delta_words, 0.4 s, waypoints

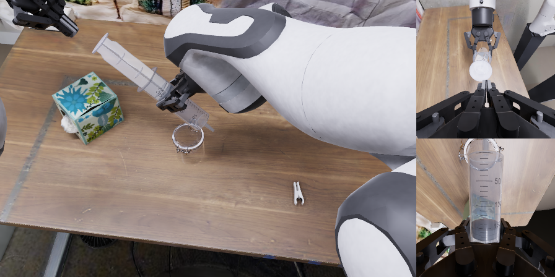R -85 646 543, -63 75 19, -30 -1 -95, 46. L -266 494 582, 65 74 -19, -27 -1 -96, 1. Camera 885, 0 83 55, 100 0 0

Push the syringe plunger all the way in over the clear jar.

R left 18 up 5 away 12 tipleft 1 close 40 L left 1 up 6 away 15 tipaway 0 close 1
